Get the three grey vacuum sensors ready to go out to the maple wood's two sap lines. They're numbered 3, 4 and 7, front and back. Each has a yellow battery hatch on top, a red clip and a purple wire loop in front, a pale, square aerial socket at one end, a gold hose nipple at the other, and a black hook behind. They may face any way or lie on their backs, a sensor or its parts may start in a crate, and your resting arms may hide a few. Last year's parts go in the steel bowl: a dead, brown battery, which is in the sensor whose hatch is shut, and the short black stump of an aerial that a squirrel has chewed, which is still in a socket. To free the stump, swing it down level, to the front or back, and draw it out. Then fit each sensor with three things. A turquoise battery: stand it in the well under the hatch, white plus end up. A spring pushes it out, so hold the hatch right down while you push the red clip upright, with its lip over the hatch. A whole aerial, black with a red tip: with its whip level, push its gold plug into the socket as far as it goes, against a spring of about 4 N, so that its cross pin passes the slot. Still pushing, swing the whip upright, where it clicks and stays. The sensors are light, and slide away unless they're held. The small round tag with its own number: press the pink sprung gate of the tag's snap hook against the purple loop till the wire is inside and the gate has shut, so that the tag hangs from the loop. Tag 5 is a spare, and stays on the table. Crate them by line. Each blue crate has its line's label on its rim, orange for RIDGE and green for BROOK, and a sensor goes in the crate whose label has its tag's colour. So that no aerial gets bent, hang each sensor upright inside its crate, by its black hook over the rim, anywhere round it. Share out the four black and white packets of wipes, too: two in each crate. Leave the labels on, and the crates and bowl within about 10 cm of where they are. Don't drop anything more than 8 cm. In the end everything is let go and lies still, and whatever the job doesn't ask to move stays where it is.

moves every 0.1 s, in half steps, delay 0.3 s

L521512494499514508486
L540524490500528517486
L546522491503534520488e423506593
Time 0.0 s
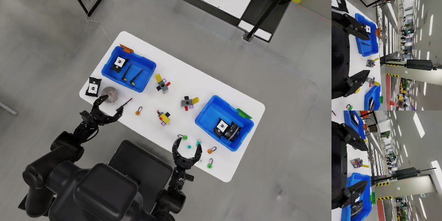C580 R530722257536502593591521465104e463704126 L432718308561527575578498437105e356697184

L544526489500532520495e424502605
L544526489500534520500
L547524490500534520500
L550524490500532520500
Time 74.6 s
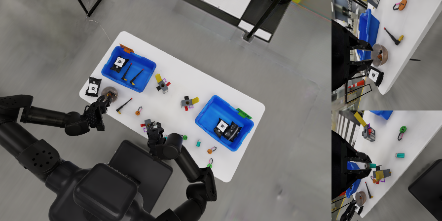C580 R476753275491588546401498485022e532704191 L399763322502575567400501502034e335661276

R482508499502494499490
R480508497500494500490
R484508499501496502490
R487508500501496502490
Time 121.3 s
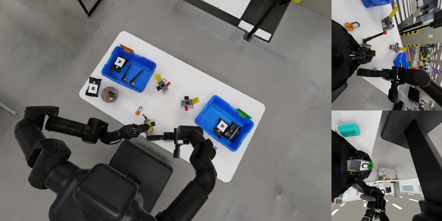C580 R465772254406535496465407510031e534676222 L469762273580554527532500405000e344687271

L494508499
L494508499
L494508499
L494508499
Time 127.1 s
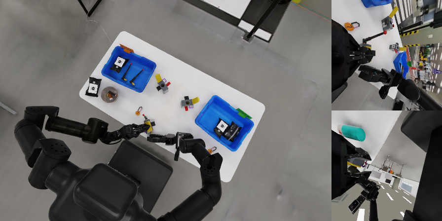C580 R465770255402519511478407469042e542683208 L469762273580554527532500405000e344687271

L496508498
L494508499
L494508499
L494508499
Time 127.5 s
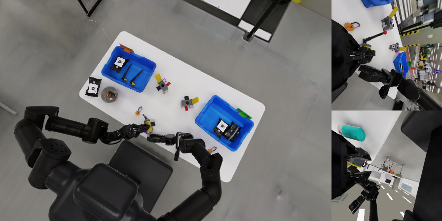C580 R465770255402519511478407469042e542683208 L469762273580554527532500405000e344687271

L494508499
L494508499
L494508499
L494508499
L494508499
R520496490 L492482496
R542492479 L488458494500500500500
R558494471 L478438504
R558492471 L470432513
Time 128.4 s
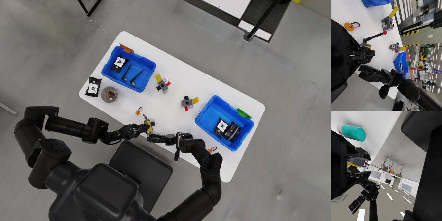C580 R466770255402519510479407469042e542683207 L468762273580554527532500405000e343685272

R538494481 L480450513
R540494480 L473470518
R551488472 L456478531
R558490477500500493500 L443492538
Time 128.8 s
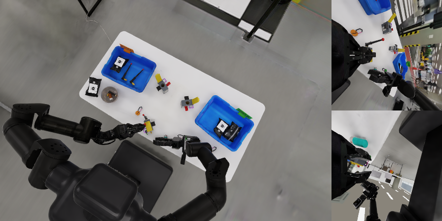C580 R476768250402519511478407469042e547680203 L462753273579555527532500405000e338676272

R544486489499500486500 L444500539
R518480514498498474500 L444506539
R497478530498496464500 L446508541
R482472536500496463500 L444510539
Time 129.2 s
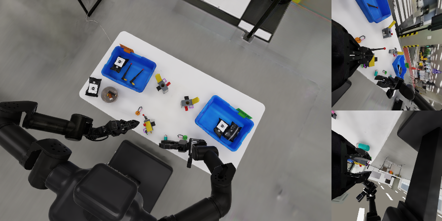C580 R485766245403522511476408469042e551675199 L452751278580554526532499405000e333665272

R480476533500496463500 L443508540
R477478532500496463540 L468504524
R475476536500496463540 L492500509
R475478534500494463538e482442546 L507492500
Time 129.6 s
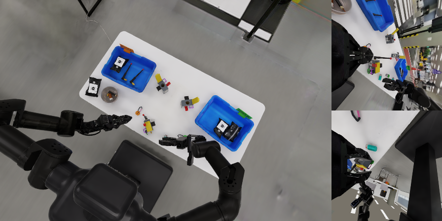C580 R485764251414550508450418471042e554661202 L439753287580554526532499405000e331657271

R474480535500494463520e474444552 L507492500
R477484532498496461510 L506492501
R477484532498496461500 L506492501
R475484534498494461500 L506494501
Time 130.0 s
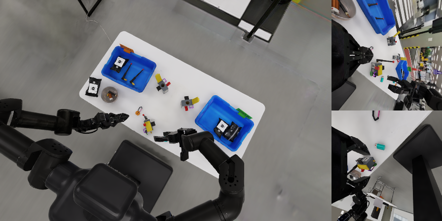C580 R480761258429570506432433471083e552651209 L437754288579555527532500405000e331656271

R475486534500494463500 L504496502
R478490537500496463500 L504496502
R479492538498496461500 L503496500
R486492525500496477500
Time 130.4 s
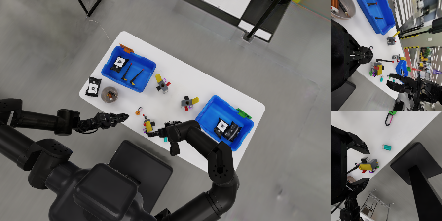C580 R475759264452587503416454471090e543643221 L437754288580554527532500405000e331656271

R490494523503498480500e471510522
R495500524500500473500e466520525
R474498522497496480500
R488498517500498490500
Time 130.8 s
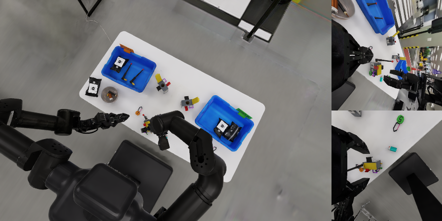C580 R472758270472596501408474469090e530639231 L438753288580554527532500405000e331656271

R497502512502500489500e489524508
R500504513501500484500e489532508
R486504511499498488500
R487504512499498488500
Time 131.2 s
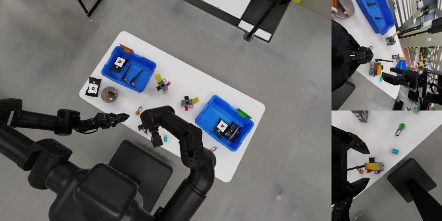C580 R469758274486599500406486468090e524642236 L438753288580554527532500405000e331656271

R494504512500500487500e482538509
R496504511499500488500e496558501
R492502506
R494500505
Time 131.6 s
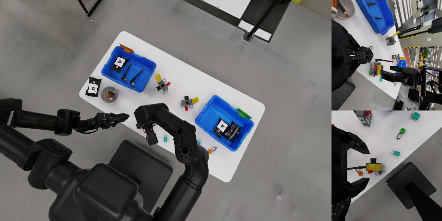C580 R468759276496600500405496468090e519647238 L437753288580554527532500405000e331656271

hold
hold
hold
R503524500
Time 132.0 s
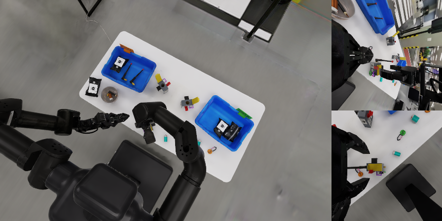C580 R467759277499600499405499468090e518654239 L437753288580554527532500405000e331656271

R503542500
R498538494
R498530497
R498528501502500499500
R498526497
R498520497
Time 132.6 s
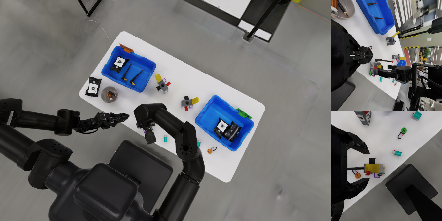C580 R468766277500600500405499468090e518659238 L437753288580554527532500405000e331656271

R498516501e503530490
R497514500e503532490
R496514498
R500514500
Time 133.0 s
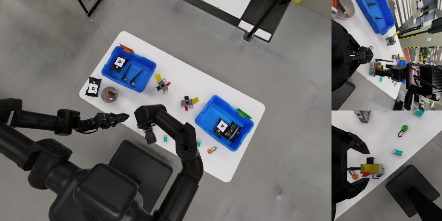C580 R468770277501600500406501467090e518664237 L437753288580554527532500405000e331656271

R500512500
R499506498500500500460
R500504500500500500460e504514495
R500502500500500500460e504512495
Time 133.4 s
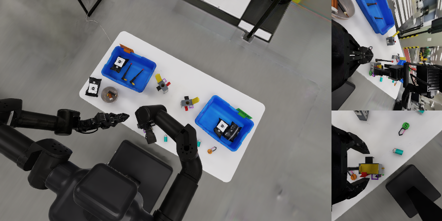C580 R468773277500600500405500468090e517668236 L437753288580554527532500405000e331656271

R502502499498502501460
R502502499500502500460
R502502499500500500460
hold
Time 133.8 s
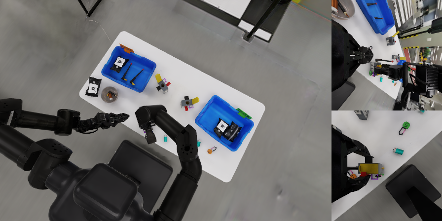C580 R468774277500600500405500467071e517670236 L437753288580554527532500405000e331656271

hold
hold
hold
R503470498500504500490
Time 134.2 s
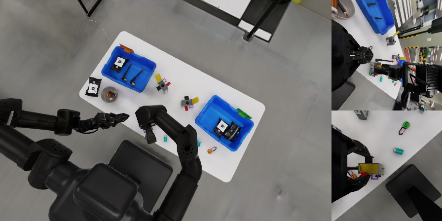C580 R468774277500600500405500468071e518670236 L437753288580554527532500405000e331656271

R506438498
R524440505504520502490
R538460504504534502490
R549476496501538502490
R542474499502538503490
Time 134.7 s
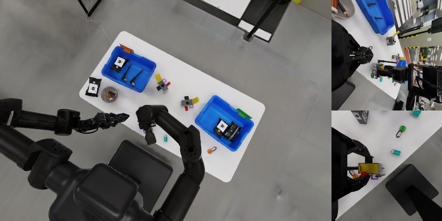C580 R469767276500600500404500472071e521667234 L437753288580554527532500405000e331656271

R546476498504538502490
R545478496504538502490
R544480495502538503490
R544480495502540503490
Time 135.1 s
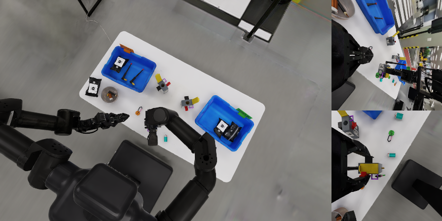C580 R479762276500600502400500500071e533666227 L437753288580554527532500405000e331656271

R546480495502540503490
R545480496502538503490
R546482498501538502490
R546482495501538502490
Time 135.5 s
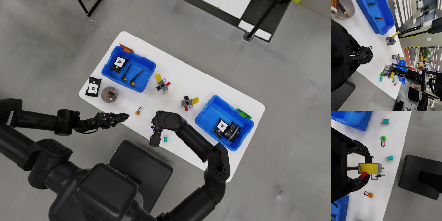C580 R490759275499600504405498530071e543666217 L437753288580554527532500405000e331656271

R546482495504538502490
R548484497504538502490
R546484495502538503490
R548484497502540503490
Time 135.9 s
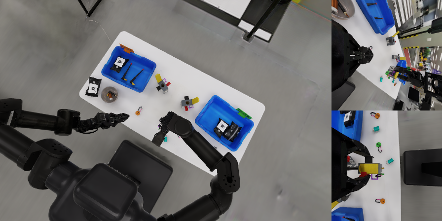C580 R500756274500600505417497556071e549666208 L437753288580554527532500405000e331656271

R550484497503540500490
R548484497503538500490
R548486497502538503490
R549486496502538503490e514486472
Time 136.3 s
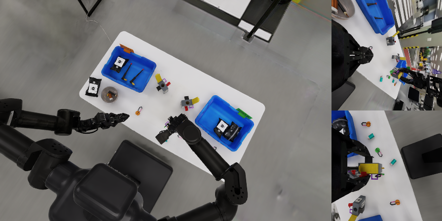C580 R511753273500600507437495578071e554666199 L438753288580554527532500405000e331656271

R550486497503540500490e512486473
R552484499504538499490
R549486498504538502490
R550488497504538502490
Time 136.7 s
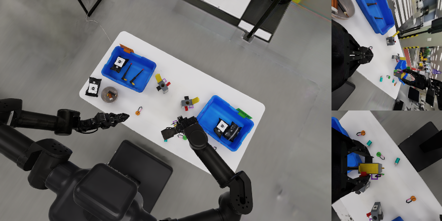C580 R522752271501600508463494592071e557665193 L438753288580554527532500405000e331656271

R550488500504538502490
R550488500504540502490
R550490500503540500490
R552490499503538500490
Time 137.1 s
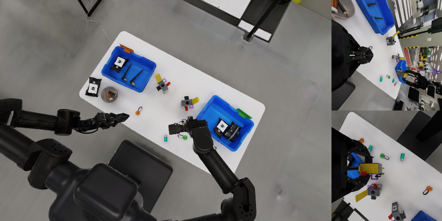C580 R533750270503600509490492599071e558664188 L438753288580554527532500405000e331656271

R552492499504538502490
R556492498504540502490
R554492499504540502490e503492498
R556494501504540502490e503492500
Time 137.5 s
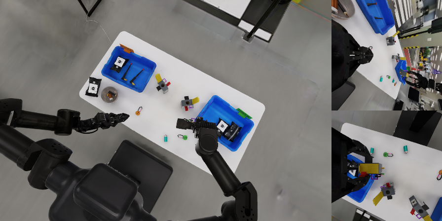C580 R544749269505599509523490597071e559665185 L438753288580554527532500405000e331656271

R558494501503540500490
R556498501503540500490
R537518502503526500490
R518532504503514500490
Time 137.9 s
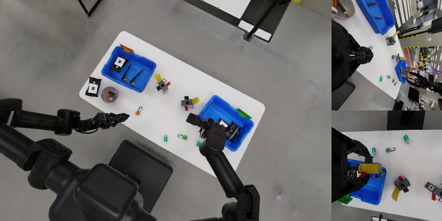C580 R554749268506599508547490588071e559664184 L438753288580554527532500405000e331656271

R507530500501508502490
R504522502
R501520504
R498518507
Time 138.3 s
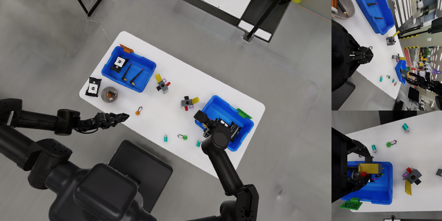C580 R561754267508599508562489578071e558667184 L438753288580554527532500405000e331656271

R498514504
R498512504
R498510504
R498510504
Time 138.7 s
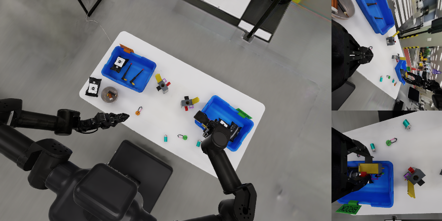C580 R562758267508599508562489577071e558669185 L438753288580554527532500405000e331656271

R498512504
R498506504
R498500504
R498496504
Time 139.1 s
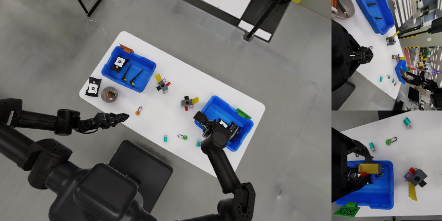C580 R562761267508599508562489577071e557670185 L438753288580554527532500405000e331656271

R498496504
R498496504
R498496504
R500496503
R500498503
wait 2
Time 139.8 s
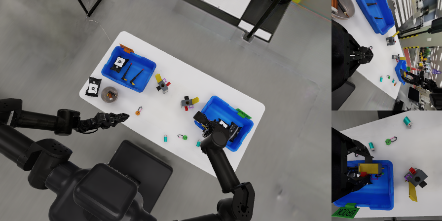C580 R561762267507599509562489577071e557671185 L438753288580554527532500405000e331656271

R500496500500498500490
R499494498502496499490
R502502499
R503514500
R504520502
R504518502
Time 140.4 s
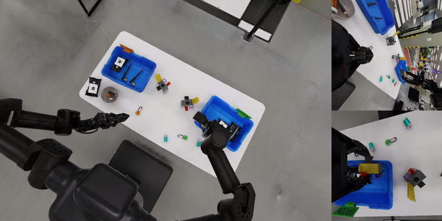C580 R561761267507599509561488578071e557671185 L438753288580554527532500405000e331656271

R503512500
R503512500
R501516502
R503518500
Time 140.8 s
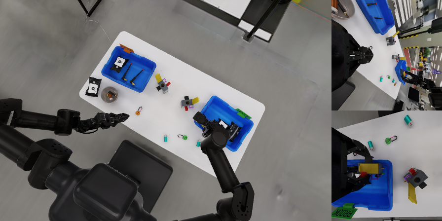C580 R561764268507599510561488578071e557672185 L438753288580554527532500405000e331656271

R503516500
R502510499
R500506500
hold
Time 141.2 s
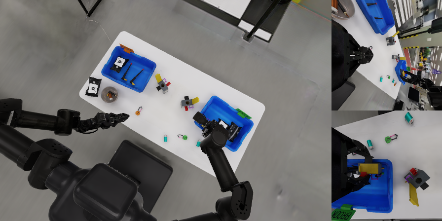C580 R562766268507599510561488578071e556673186 L438753288580554527532500405000e331656271

hold
hold
hold
hold
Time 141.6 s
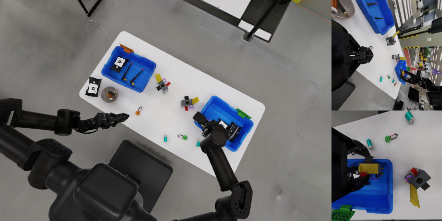C580 R562767268507599510561488578071e556673186 L438753288580554527532500405000e331656271

hold
hold
R500500500500500500514
R500500500500500500514
R500500500500500500512
R499500498500500500506
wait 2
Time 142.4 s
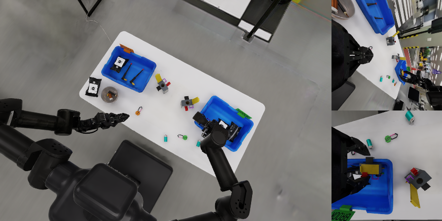C580 R562767268508599510561488578081e556673186 L438753288580554527532500405000e331656271

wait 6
R500482500 L518502514504510512540
R500466500 L538504527508520524540
R500444500 L553490538511522522540
R497430500 L552488533510520520536
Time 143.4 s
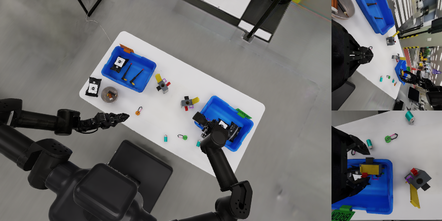C580 R561767268508599509561488578084e556673186 L438754288579556526531501405004e331656271

R500446503 L535490524508514514524
R499478506 L538490524508516514514
L540500527508520524505
L555488536511522524500
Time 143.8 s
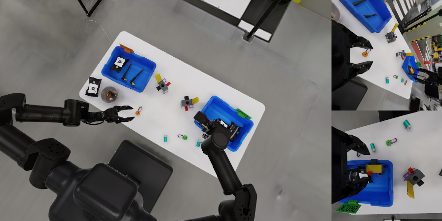C580 R561757267508599509561488578084e558669184 L445754294571568519516511402053e334659274

L556488535512522523500
L556490538512522523500
L552494539511522524500
L552494539512522526500
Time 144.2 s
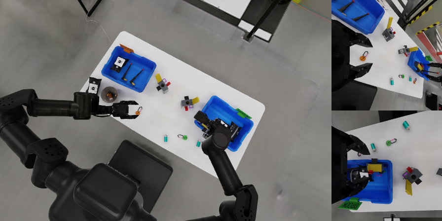C580 R561755268508599510561487578084e558668184 L453755299560579513498518402062e341667280

L549498536510522527500
L551498534510522527500
L545502536510522527500e601492541
L546502535510522527500e600480537
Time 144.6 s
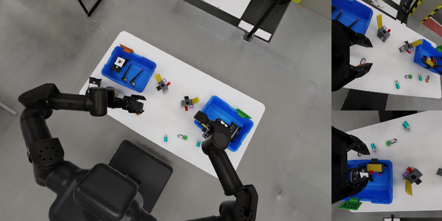C580 R561755268508599510561488578084e558668184 L463755306546588511478523405062e359676289

L542504536512522529500
L543502538512522529500
L543504540512522529500
L543506540512522529500
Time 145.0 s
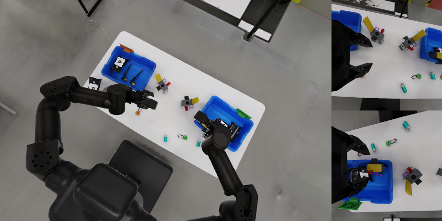C580 R561755268508599510561488578084e558668184 L473755313529595510458522412062e380674298

L540506540512522529500
L540506540512522529500
L538506541512522529500
L534508539512520526500
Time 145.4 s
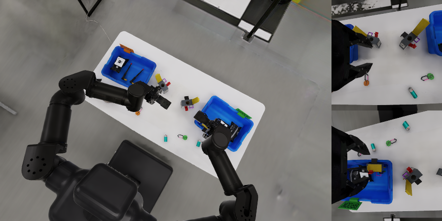C580 R561755268508599510561488578084e558668184 L482756320511598514440518422062e401666301

L528510534511516522500
L522510526509512518500
L512504516506506511500
L508504514503506508500
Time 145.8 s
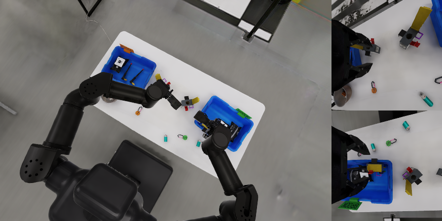C580 R561755268508599510561488578084e558668184 L490758326495598521425510434062e420662297

L508506514503506510500e522520483
L510508513504506509500e523524480
L511512504500506507500
L509508506502506509500
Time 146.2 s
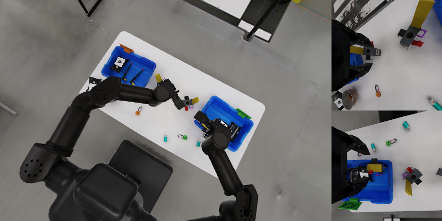C580 R561755268508599510561488578084e558668184 L493758330488596525421506440062e428662293

L507508510503504508500
L508510507503504508500
L501508504502502506500
L499504498
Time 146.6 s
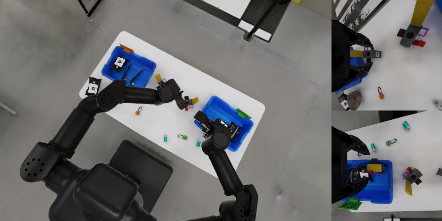C580 R561755268508599510561488578084e558668184 L496760332484595527418503443062e433665290

L497502500
Le496508501
Le494508502
L498506497
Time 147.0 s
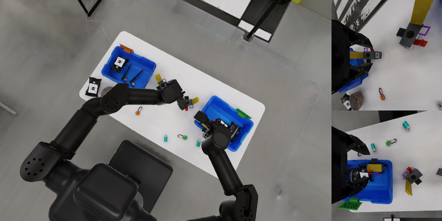C580 R561755268508599510561488578084e558668184 L497761333482594529417501444062e436667287

hold
hold
hold
hold
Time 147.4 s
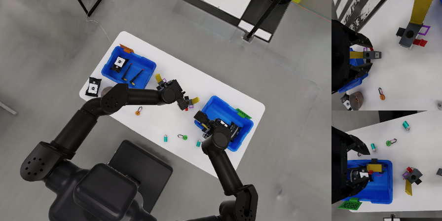C580 R561755268508599510561488578084e558668184 L497761332482594529417501445062e436667287

hold
hold
L498516504
L495528506
L497524502
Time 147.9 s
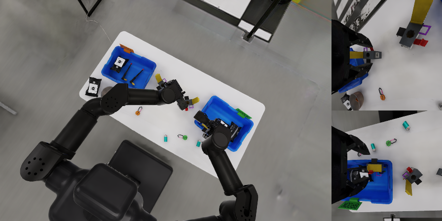C580 R561755268508599510561488578084e558668184 L496761333481594529417501445062e436668287

L498520501
L501518504
L498520504
L497518500
